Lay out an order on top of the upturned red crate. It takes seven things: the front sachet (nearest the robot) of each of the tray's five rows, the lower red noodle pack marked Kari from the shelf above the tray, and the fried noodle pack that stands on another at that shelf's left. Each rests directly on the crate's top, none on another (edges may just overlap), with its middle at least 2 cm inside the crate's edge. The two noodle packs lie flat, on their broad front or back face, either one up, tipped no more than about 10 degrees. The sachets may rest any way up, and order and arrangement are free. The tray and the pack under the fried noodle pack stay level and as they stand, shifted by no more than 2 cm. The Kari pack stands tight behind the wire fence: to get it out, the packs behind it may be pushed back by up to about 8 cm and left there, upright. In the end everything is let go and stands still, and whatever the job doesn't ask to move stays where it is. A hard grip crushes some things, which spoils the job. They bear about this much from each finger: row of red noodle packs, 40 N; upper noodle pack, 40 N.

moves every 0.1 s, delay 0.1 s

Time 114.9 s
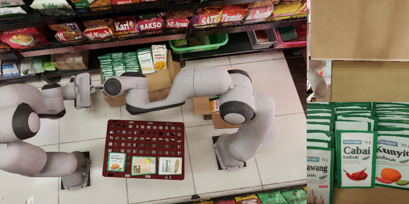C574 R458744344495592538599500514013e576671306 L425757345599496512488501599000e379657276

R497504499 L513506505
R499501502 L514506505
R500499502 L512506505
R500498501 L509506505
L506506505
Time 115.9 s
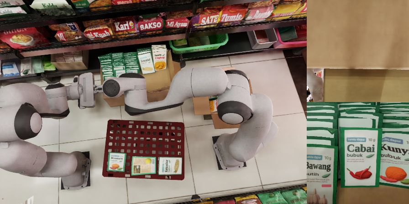C574 R456746344495592538599500513013e574672306 L430758346599497513487501599000e380657277

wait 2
L499498500
L499498499
L499498499
L499498499
L499498499
L499498499
L499498499
L499498499
L499498499
L499498499
L499498499
L499498499
L499498499
L499498499
L499498499
L499498499
hold
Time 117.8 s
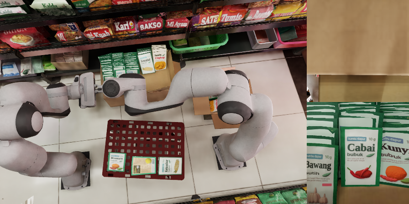C574 R456746344495592538599500513013e574672306 L430759347599497513487500599000e380658278

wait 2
L499501498
L499501498
R500501516504501500500
R499502531509501501500
R497503544512502502500
R494504536509502503500
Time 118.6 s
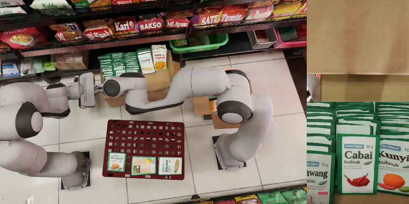C574 R457746348496590543599498514013e574672306 L430759346599497513487500599000e380658278

R489505537509503505500
R485506538510503506500
R482507544512503506500
R482508533509502506500
R481514534508502506500
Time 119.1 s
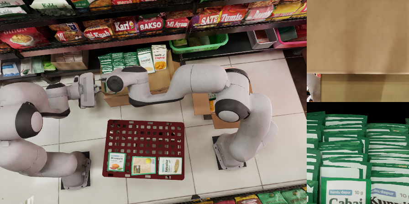C574 R459745364495583555599498513013e574673308 L430759346599497513487500599000e380658278

R480518536508502506500
R481515528507502505500
R482519521504502505500
R482520513502502504500
R483516507501502504500
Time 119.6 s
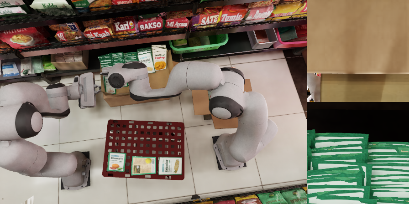C574 R458749374494579561599498512013e571677311 L430759346599497513487500599000e380658278

R484511504501502504500
R485507503501501505500
R486505502501501505500
R489508499502501504500
R493511496502501504500
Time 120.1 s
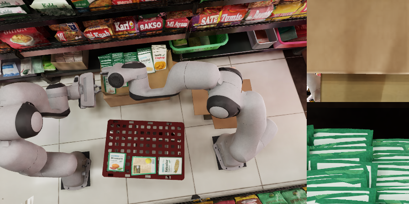C574 R456752376494579561599499512013e570679312 L430759346599497513487500599000e380658278

R495514492
R497516488500500502500
R498518485
R500520483
R501521481500499501500
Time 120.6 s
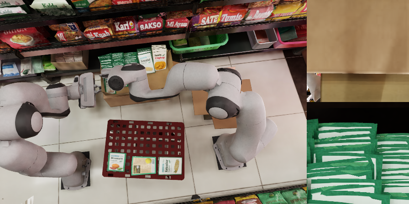C574 R455753374493578562599500512013e569679312 L430759346599496513487500599000e380658278

R502522480
R503523479
R504523479
R505522478499500500500
R506520478
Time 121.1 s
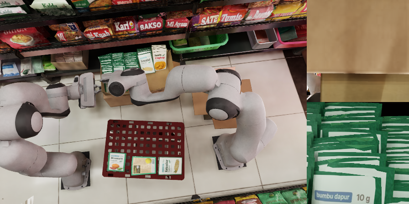C574 R455757368492578563599499513013e569679311 L430759346599496513487500599000e380658278

R506517483
R505515486
R505515486
R505514486
R502501490
R500489493497500501500
R504486486490499502500
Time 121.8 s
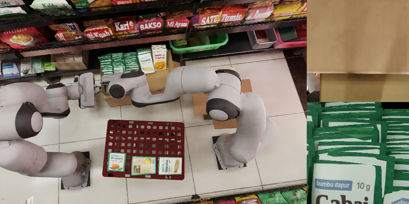C574 R455758367492577563599500513013e569678310 L430759346599496513487500599000e380658278

R507484478483497504500
R512486472478495505511
R516490470476494506511
R520493470476494506512
R522495470476494506506
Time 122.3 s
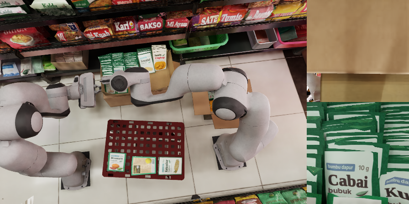C574 R456753360486588545598508516025e574674310 L430759346599497513487500599000e380658278

R517497477483495505505
R516497479485496504507
R514497479485496504507
R512497479485496504505
R510496485489497504500
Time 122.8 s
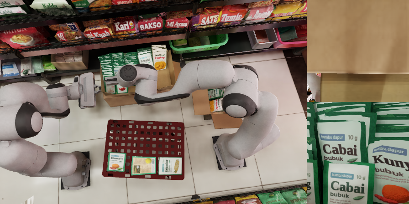C574 R461752353480595524597516518035e581670311 L430759346599497513487500599000e380658278

R509497488490497504508
R509497488491497503508
R508497487491497503500
R508496487491498503500
R508496487491498504500
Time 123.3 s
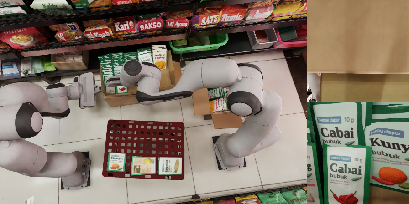C574 R463751349477596513596521518042e585669312 L430759346599497513487500599000e380658278

R508496489491498504500
R507497492494498503500
R506497495496499502500
R504498496498499502500
R503497496
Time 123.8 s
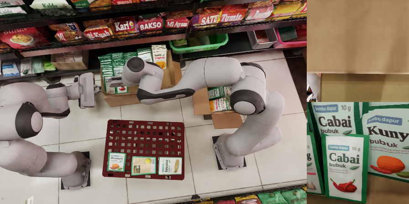C574 R465751347475597506595524518042e587668313 L430759346599497513487500599000e380658278

R503497496
R503497497
R503497498
R503498499
R502499499
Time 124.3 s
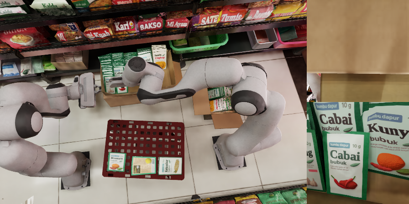C574 R465750346473596504595525518042e588667312 L430759346599497513487500599000e380658278

hold
hold
hold
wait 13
R494512504496499502500
R491520507494499503500
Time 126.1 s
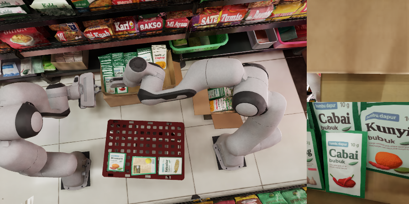C574 R466750345473596504595525518042e588667311 L430759346599497513487500599000e380658278

R489527510492498504500
R487529511492499504500
R487526509493499503500
R487521507495499503500
R489516505496499502500
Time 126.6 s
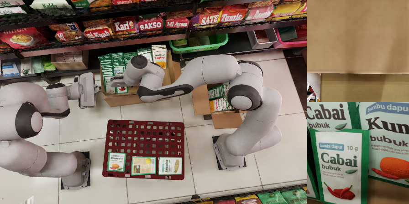C574 R464758348470595497594531517042e587672318 L430759346599497513487500599000e380658278

R490512503
R491510502
R491510501
R491511500
R491512500
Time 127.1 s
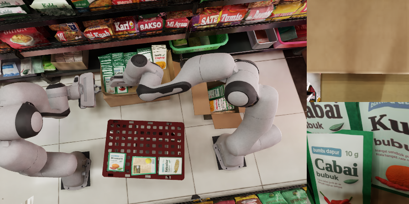C574 R462762349468595493593533517042e585675321 L430759346599497513487500599000e380658278

R492510500
R492508501
R493505501
R494504501
R494504501
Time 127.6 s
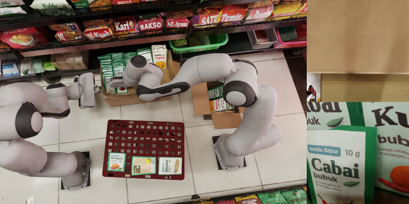C574 R461763348468594493593533517042e584676321 L430759346599497513487500599000e380658278

R495504501
R495504501
R496503501
R498502501
hold
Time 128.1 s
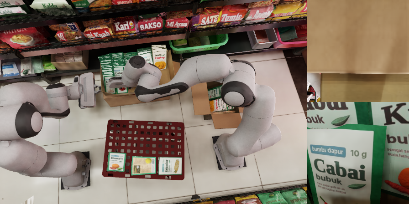C574 R460764348468595493593533517042e583677321 L430759346599497513487500599000e380658278

hold
hold
hold
hold
R499500500500500500500
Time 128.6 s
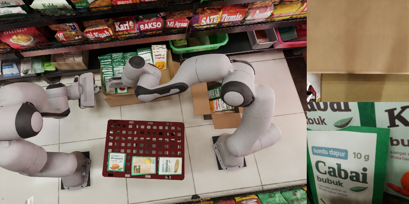C574 R459764349468595494593533518042e583677322 L430759346599497513487500599000e380658278

R497500499500498500500
R495500499
R493500498500496500500
R494500498499496500500
R496500498499497499500
R498500498
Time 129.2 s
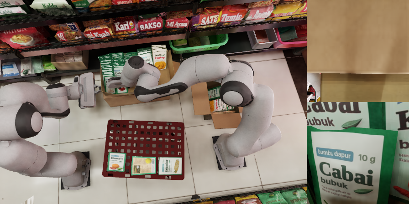C574 R458764349468594494592533519042e582678322 L430759346599497513487500599000e380658278

R499500498
R499498497
R499496496
R498493495
R498491495
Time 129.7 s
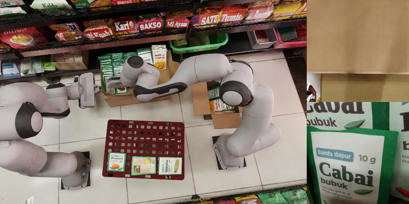C574 R458764349468595494593532520042e582678322 L430759346599497513487500599000e380658278

R497488493
R496486492
R495483490499498502500
R494480488499498503500
R493477487499497506500
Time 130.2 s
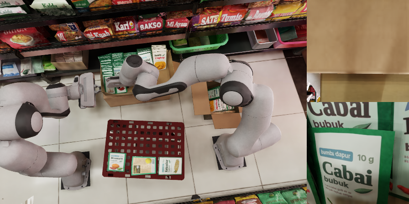C574 R457762348469595493592532521042e582678322 L430759346599497513487500599000e380658278

R492475486498496509500
R491473486497495513500
R491473486497494517500
R498483489497495514495
R506494491497497510495
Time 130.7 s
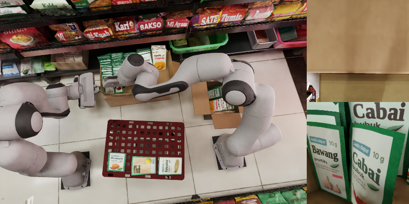C574 R452754346458590491587543525040e583677322 L430759346599497513487500599000e380658278

R512504495497498505493
R514507497497499503493
R511505496497499502495
R508502495497500502493
R506499494497500502493
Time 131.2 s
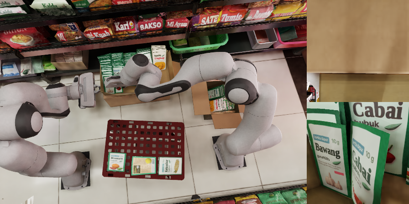C574 R454755346454588490584547526024e586677323 L430759346599497513487500599000e380658278

R505498494498500502493
R505498494498500502495
R505498495498500502493
R507499495498499501496
R507501497499499500495
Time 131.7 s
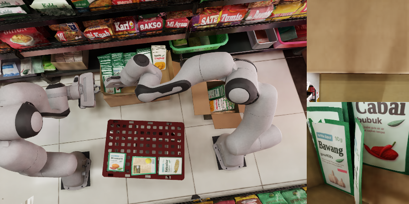C574 R454755345453587489584548526005e586677323 L430759346599497513487500599000e380658278

R505500499
R504500499
R503500499
R508488500501500499507
R512475502
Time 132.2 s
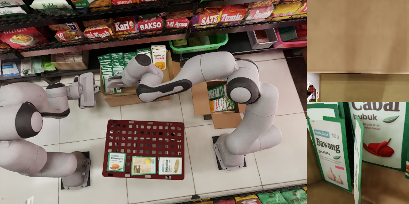C574 R455755345452587487583550526003e588676323 L430759346599497513487500599000e380658278

R514458500
R515445499
R512435494
R509429489
R506427486
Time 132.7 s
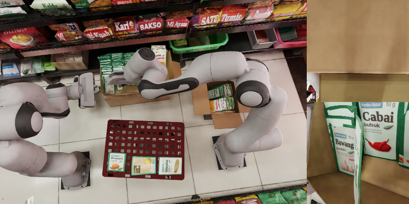C574 R459740343451586486583550525003e593669318 L430759346599497513487500599000e380658278

R504425486
R502444493
R500464499
R499481504
R498490506
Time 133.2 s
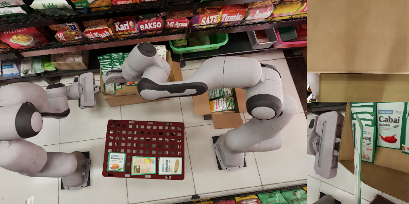C574 R461721338453587489583548526003e597662308 L430759346599497513487500599000e380658278

R498492507
R497492506
R497492505
R496493503
R496496502
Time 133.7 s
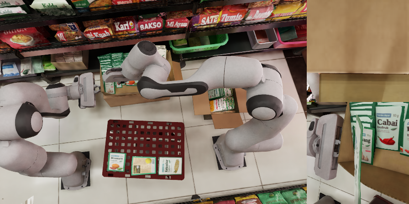C574 R461720339453588489584548526003e597661307 L430759346599497513487500599000e380658278

R496499500
R497501499
R497502498
R498501497
R498500497
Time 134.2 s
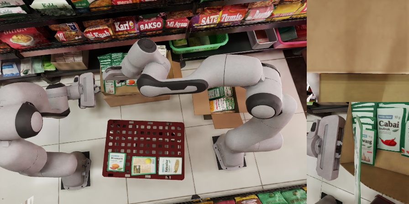C574 R461719340453587488583549526003e597662309 L430759346599497513487500599000e380658278

R499499499
hold
hold
hold
hold
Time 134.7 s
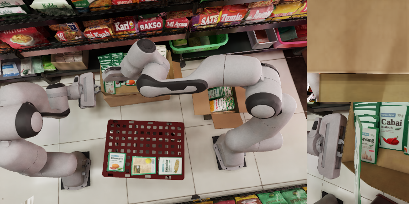C574 R460719339452587487583549526003e597662309 L430759346599497513487500599000e380658278

hold
R511500490499495499500
R522500478498489499500
R527500474498487499500
R535501470498485498500
R540504468499484497500
R537506471500486497500
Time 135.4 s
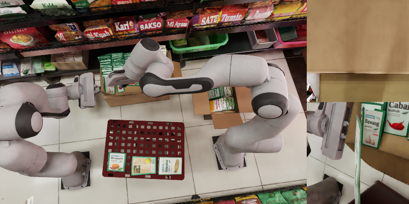C574 R465717331454585476578552536003e602661308 L430759346599497513487500599000e380658278

R538508470500485496500
R539510468500484496500
R535511471499486496500
R535509469498485497500
R536508467497483498500
